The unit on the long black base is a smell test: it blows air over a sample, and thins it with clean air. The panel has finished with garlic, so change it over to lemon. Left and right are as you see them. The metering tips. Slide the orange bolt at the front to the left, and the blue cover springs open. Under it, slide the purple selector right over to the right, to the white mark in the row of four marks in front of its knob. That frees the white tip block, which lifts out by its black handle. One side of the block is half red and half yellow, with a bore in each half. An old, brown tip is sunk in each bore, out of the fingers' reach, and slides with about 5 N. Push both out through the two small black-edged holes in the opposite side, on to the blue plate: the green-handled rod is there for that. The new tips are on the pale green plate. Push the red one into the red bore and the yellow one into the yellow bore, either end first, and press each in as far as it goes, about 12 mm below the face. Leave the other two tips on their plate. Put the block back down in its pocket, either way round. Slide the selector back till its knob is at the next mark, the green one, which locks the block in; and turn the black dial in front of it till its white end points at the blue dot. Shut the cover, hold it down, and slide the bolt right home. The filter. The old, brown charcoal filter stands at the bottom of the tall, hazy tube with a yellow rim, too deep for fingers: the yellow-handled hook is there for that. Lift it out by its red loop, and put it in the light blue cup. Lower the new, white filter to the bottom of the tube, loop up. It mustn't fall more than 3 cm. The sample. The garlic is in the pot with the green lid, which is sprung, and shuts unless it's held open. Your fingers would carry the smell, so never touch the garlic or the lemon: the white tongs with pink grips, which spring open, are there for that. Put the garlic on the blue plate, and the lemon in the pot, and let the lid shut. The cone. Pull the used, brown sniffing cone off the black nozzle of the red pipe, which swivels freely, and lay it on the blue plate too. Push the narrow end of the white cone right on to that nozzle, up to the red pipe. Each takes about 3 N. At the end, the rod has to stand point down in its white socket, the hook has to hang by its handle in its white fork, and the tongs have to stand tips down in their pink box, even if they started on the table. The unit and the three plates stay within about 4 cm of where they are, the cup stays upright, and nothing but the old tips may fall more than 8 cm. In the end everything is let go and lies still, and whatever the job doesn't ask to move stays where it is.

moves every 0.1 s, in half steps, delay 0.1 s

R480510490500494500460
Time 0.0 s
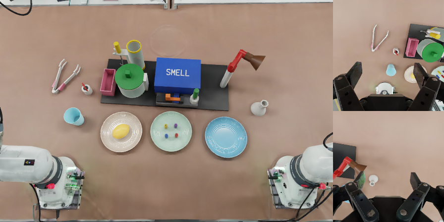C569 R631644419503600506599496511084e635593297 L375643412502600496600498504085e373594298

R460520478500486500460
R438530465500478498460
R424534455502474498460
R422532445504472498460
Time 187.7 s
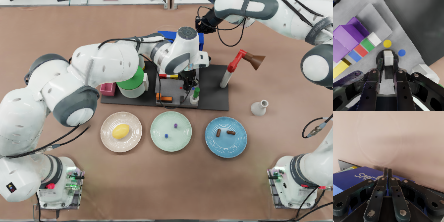C569 R532725440447585503585553494000e614625338 L522744377508600494573490433016e428629316

L502500500500500498484
hold
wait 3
L502500500500514498490
L502500500500528498490
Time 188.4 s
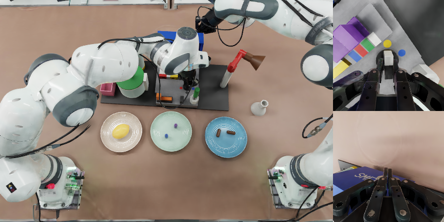C569 R532725440447585503585553494000e614625338 L522744377508599494572490431016e427629317

L502500500502552496490
L502500500504572496490
L502500500506584494490
L502500500506590496490
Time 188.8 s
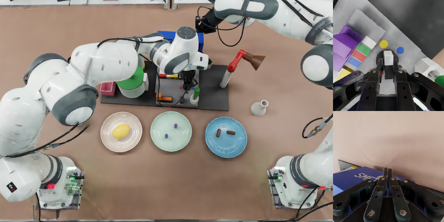C569 R532725440447585503585553494000e614625338 L522744377509599493549490414016e427629318

L502500500508592496490
L502500500508592496490
L502500500508592496490
L502500500508592496490
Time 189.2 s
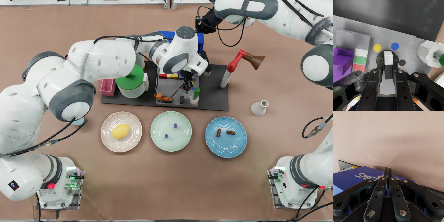C569 R532725440447585503585553494000e614625338 L522744377510599494505493400016e425629320

L504502500506578498490
L504502498504566500490
L504502498502542502490
L504502498502524502490
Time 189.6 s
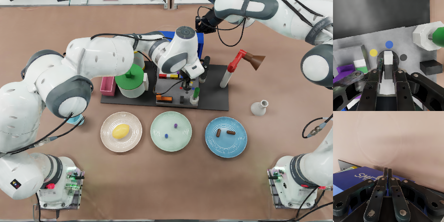C569 R532725440447585503585553494000e614625338 L522744377510599494470497405015e423630322

L502502498500514504490
L502502498500508504490
L502502498500506504516
L502502498500506504516
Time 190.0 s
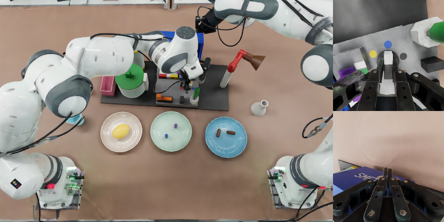C569 R532725440447585503585553494000e614625338 L522744377510599494468497405018e423630322

L502502498500506504516
L502502500500506504509
L496504506500504504500
L492504512500504506500
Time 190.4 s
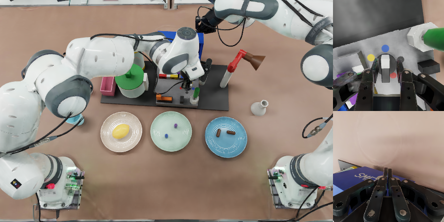C569 R532725440447585503585553494000e614625338 L523743375511599493467497406030e423630322

L490504512500504506500
L492504512500504506500
L492504512500504506500
L492504512500504506500
L492504512500504504500
L492468512502504504500
L492432512
L470414506506498506469
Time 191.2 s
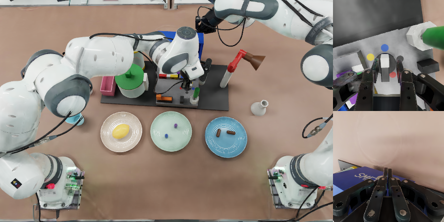C569 R532725440447585503585553494000e614625338 L523740376511599493467496406030e421627321

L448404498510494506469
L422428487512490508470
L400456475514484510484
L390480471516482508500
